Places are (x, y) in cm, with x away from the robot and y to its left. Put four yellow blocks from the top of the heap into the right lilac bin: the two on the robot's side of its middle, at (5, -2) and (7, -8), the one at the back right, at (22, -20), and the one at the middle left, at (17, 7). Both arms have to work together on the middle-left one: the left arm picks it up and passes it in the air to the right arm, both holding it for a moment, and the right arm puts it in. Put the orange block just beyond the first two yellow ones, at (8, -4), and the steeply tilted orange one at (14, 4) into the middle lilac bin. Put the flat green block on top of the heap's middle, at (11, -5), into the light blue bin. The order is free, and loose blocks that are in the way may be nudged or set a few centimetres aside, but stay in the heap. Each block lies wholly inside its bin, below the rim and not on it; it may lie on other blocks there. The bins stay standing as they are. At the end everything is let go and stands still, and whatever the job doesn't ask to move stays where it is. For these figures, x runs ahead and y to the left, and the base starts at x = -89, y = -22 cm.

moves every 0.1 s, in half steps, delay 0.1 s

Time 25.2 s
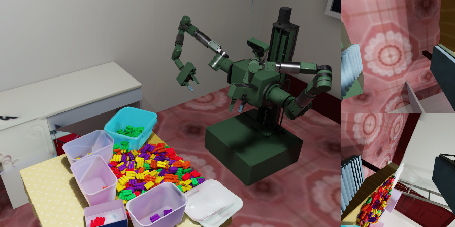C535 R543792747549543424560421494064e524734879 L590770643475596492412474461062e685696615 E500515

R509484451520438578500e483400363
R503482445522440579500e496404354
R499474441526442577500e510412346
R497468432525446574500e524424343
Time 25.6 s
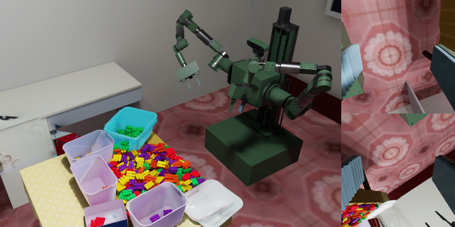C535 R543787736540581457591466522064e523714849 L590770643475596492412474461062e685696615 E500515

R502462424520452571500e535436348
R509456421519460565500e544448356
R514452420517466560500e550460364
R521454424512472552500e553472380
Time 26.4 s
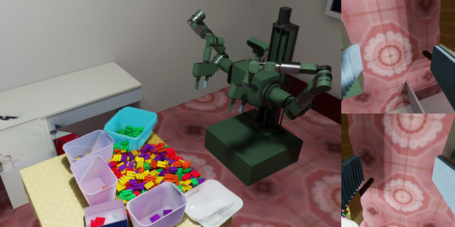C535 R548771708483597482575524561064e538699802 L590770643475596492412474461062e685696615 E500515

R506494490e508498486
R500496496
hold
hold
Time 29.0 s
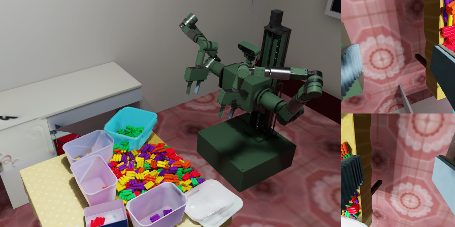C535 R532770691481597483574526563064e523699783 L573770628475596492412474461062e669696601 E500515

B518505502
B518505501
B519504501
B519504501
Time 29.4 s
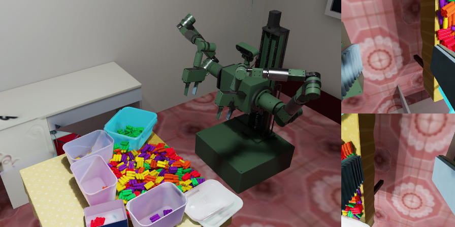C535 R529770687481597483573526563064e519699780 L570770625475596492412474461062e665696598 E500515

B519504501
B519504501
B519505501
B519505501
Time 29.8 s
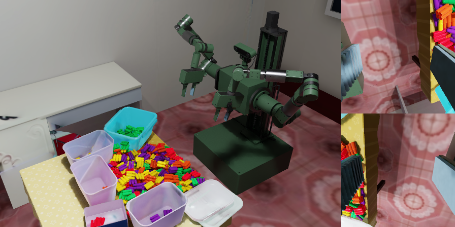C535 R525770684481597483573526563064e515699776 L567770621475596492412474461062e662696594 E500515

B519505501
B519504502
B519504501
B519504501
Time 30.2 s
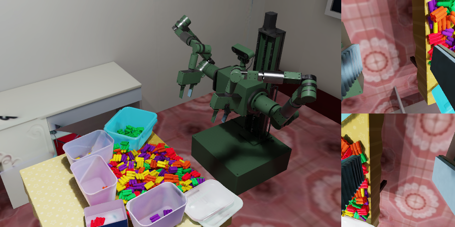C535 R522770680481597483573526563064e512699773 L563770618475596492412474460062e658696591 E500515

B519504501
B519505501
B519505502
B519505502
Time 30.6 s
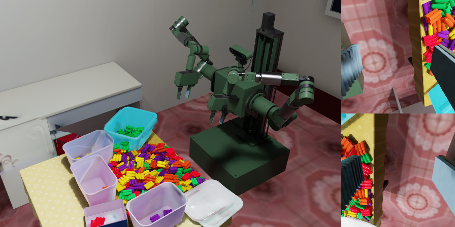C535 R518770677481597483573526563064e508699769 L560770614475596492412474460062e655696588 E500515

B519504501
B519504501
B519504501
B519504501
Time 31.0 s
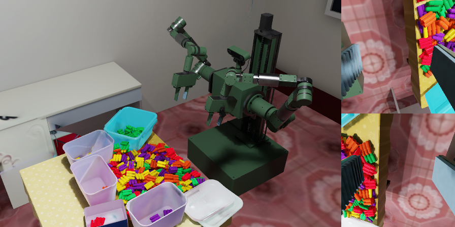C535 R514770673481597483573526564064e504699765 L556770611475596492412474460062e651696585 E500515

B519505501
B519505501
B519505501
B519504502
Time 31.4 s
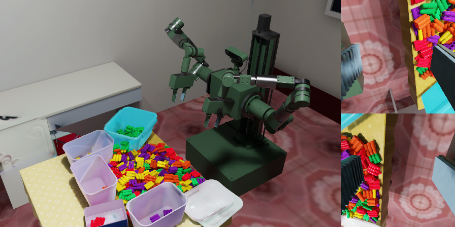C535 R511770670481597483573526564064e500699762 L553770607475596492412474460062e648696581 E500515

B519504502
B519504501
B519504501
B519505501
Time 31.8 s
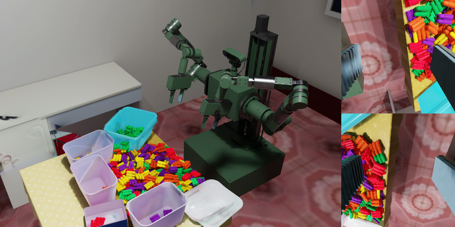C535 R507770666481597483573526564064e496699758 L549770604475596492412474460062e645696578 E500515

B519505501
B519505501
B519504501
B519504501
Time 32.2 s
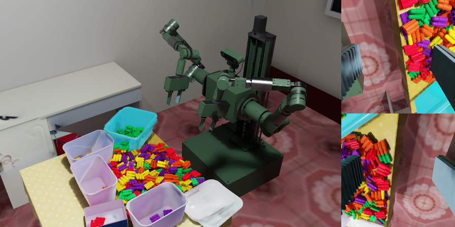C535 R503770663481597483573526564064e493699755 L546770600475596492412474460062e641696575 E500515

B518504501
B518504502
B519505501
B519505501
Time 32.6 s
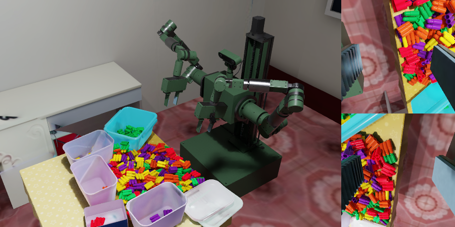C535 R500770659481597482572526564064e489699751 L542770597475596492412474459062e638696571 E500515

B519505501
B519504501
B519504502
B519504501
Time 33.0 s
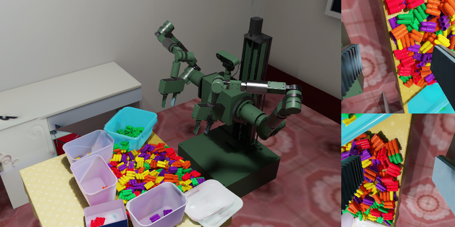C535 R496770656481597482572526564064e485699747 L539770593475596492413474459062e634696568 E500515

B519504501
B519505501
B519505502
B519505501
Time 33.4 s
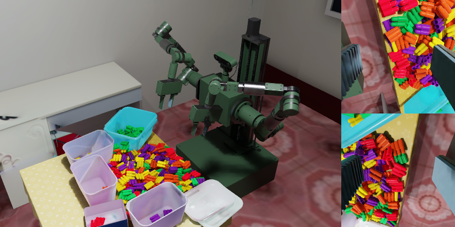C535 R493770652481597482572526564064e481699744 L535770590475596492413474459062e631696565 E500515

B519504501
B519504501
B519504501
B519504501
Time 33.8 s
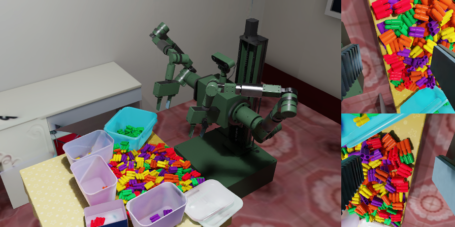C535 R489770648481597482572526565064e478699740 L532770586475596491413474459062e628696561 E500515

B519505502
B519505502
B519505501
B519504501
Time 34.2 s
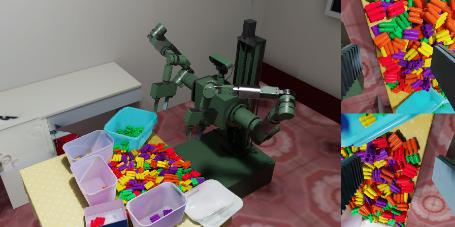C535 R486770645482597482572526565064e474699737 L529770583475596491413474459062e624696558 E500515

B519504501
B519504501
B519504501
B519505501
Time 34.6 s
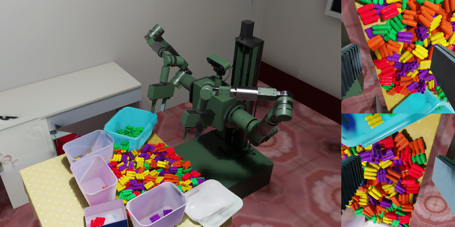C535 R482770641482597482572526565064e470699733 L525770579475596491413474459062e621696555 E500515

B519505501
B519505501
B519504501
B519504502
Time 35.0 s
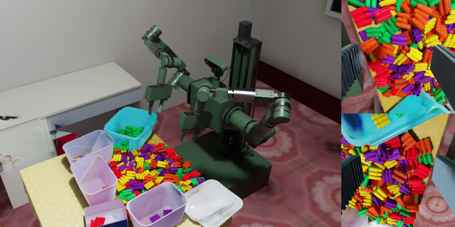C535 R479770637482597482572526565064e467699729 L522770576475596491413474458062e617696551 E500515

B519504502
B519504501
B519505501
B519505501
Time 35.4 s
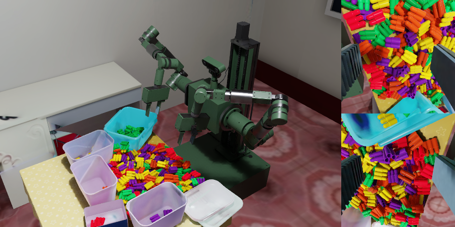C535 R475770634482597482571526565064e463699726 L518770572475596491413474458062e614696548 E500515

B519505501
B519504501
B519504501
B519504501
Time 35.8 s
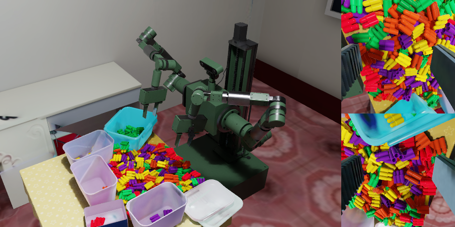C535 R471770630482597482571526565064e459699722 L515770569475596491413474458062e611696545 E500515

B519504501
B519504501
B519505502
B519505502
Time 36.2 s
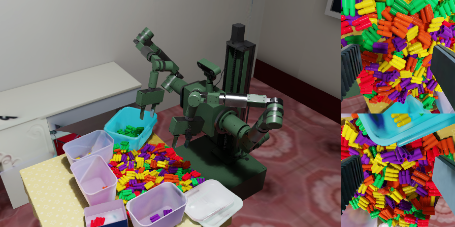C535 R468770627482597482571526565064e455699718 L511770565475596491413474458062e607696541 E500515

B519505501
B519504501
B519504501
B519504501
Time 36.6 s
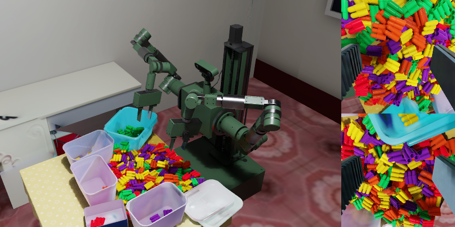C535 R464770623482597482571526566064e452699715 L508770562475596491413474458062e604696538 E500515

B514504501
B509503501
hold
hold
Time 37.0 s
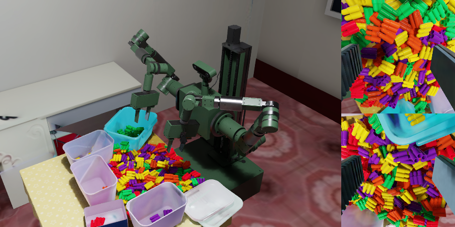C535 R462770620482597482571526566064e449699712 L506770559475596491413474458062e602696536 E500515

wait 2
R506508495497494501500 L494510501498504499500
R511516488494488501500 L487520501497508498500
R512518486496488499500 L484520502497508498500
R510516485494488498500 L484520502496508499500
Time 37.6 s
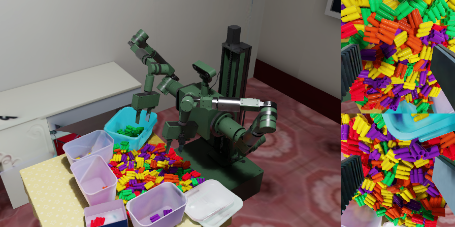C535 R464772618482596478567528569064e448699712 L504772559476597490411474462062e599696536 E500515

R510518485493488500500 L484520502496510499500
R510518485494488501500 L482520502497510498500
R513518485496486499500 L482522502497510498500
R511514488496488499500 L487518501497508498500
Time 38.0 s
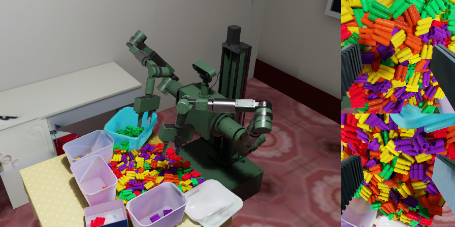C535 R467776615485595472559531574064e446701712 L500777560476596489409474469062e594696535 E500515

R508514488496490499500 L487518501497508498500
R510518485494488501500 L484522502496510499500
R513520485494486501500 L484522502496510499500
R513518485494486498500 L484522502497510498500
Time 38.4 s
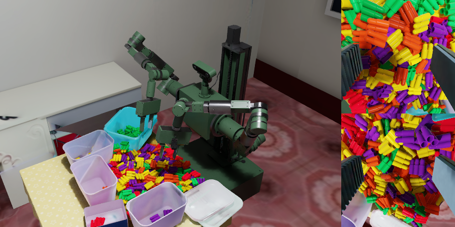C535 R469779612487593467552535578064e444703711 L497781560475596488407473476062e590697535 E500515

R509516487494488498500 L486520503497510498500
R509516487494488501500 L484520502497510498500
R512518486494488501500 L483520500497510498500
R513520485496488499500 L484522502496510499500
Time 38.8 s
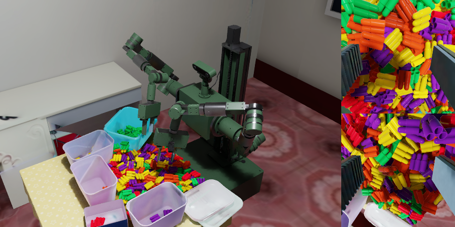C535 R472783608491592461544538581064e441705710 L494786560477596487404475485062e585698535 E500515

R513520485496486499500 L483522503496510499500
R509516487496488499500 L484520502497508498500
R509516487496488499500 L486520503497508498500
R512518486493488500500 L484522502495510497500
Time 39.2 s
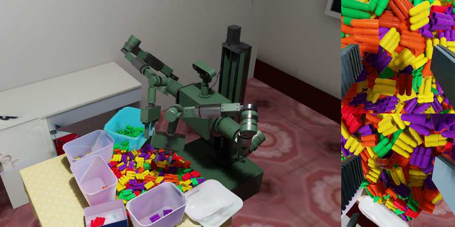C535 R474787605496590457536541584064e438708709 L491791561477596486403476492062e580699535 E500515

R513520485493488500500 L484522502495510497500
R511518483494486501500 L483522503497510498500
R511516488496488499500 L484520502496508499500
R511518488496488499500 L486518503496508499500
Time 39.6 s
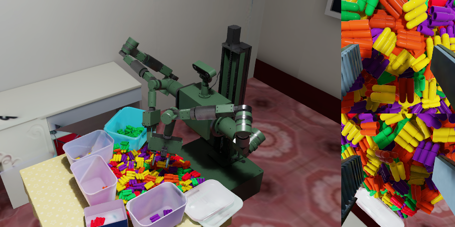C535 R477790602500588453528545585064e435711707 L487795561477596484403477500062e575700536 E500515

R510520485496488499500 L486518503497510498500
R513518485496488499500 L484520502497510498500
R512516486494488501500 L486518500498508499500
R511516488494488501500 L489516502498506499500
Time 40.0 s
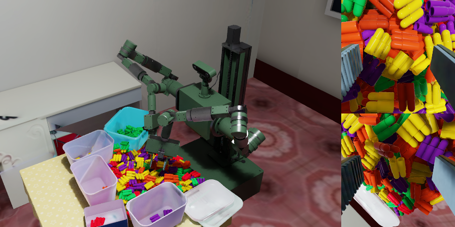C535 R479794599504586449520549585064e433715705 L484799561477596484403478508062e570701536 E500515

R506510492497494501500 L492510502
R504508493498494499500 L494508501498504499500
R507510493497492498500 L494508501
R507512493496494499500 L494508501498504499500
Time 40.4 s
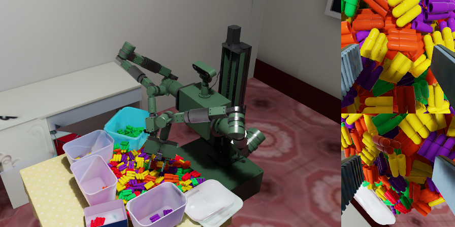C535 R481797597508585448515551585064e431717704 L483801561477596484403479511062e568702536 E500515

R506510492497494501500 L496506499
R506508492497492501500 L496504499498502499500
R504508493497494501500 L494504501
R503508495498496499500 L497506501500502500500
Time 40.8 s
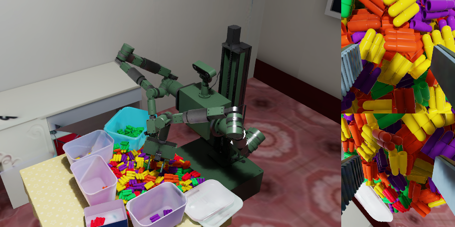C535 R482798595510584446511553584064e430719703 L482802562478596483403480513062e567703536 E500515

R503508495498496499500 L497504501500504500500
R505506496498496499500 L497504501
R502504497 L497504501
R502504497499496502500
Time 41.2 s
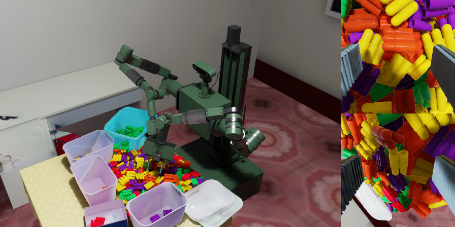C535 R483800594512583446509554584064e429721702 L481803562477596483403480514062e566703536 E500515

R503506495
R504506493498496499500
R506506495498494499500
R505508496497494501500
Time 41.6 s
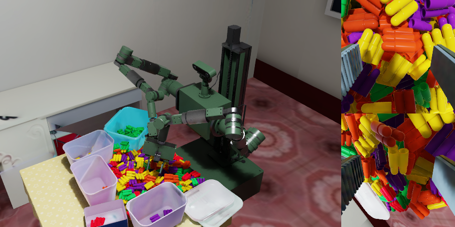C535 R484801593514583445506555584064e428722701 L481803562477596483403480514062e566703536 E500515

R503506495
R503506495498496499500
R502504497
hold
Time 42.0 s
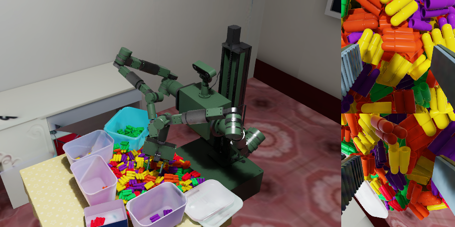C535 R485803592516582444503556583064e428724700 L481803562477596483403480514062e566703536 E500515

hold
hold
hold
R499510494502500501475 L497510498499500502491
R499520487502500501475 L493522496499500502491
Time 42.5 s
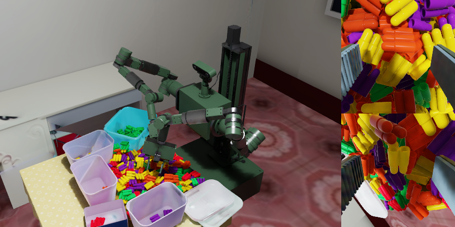C535 R484803592516582445503556583048e428724699 L480804562476596483403478515056e565704536 E500515

R501514491500500500490 L495516497
R501514491 L497516498
R502520487 L493522496
R501514491 L497516498
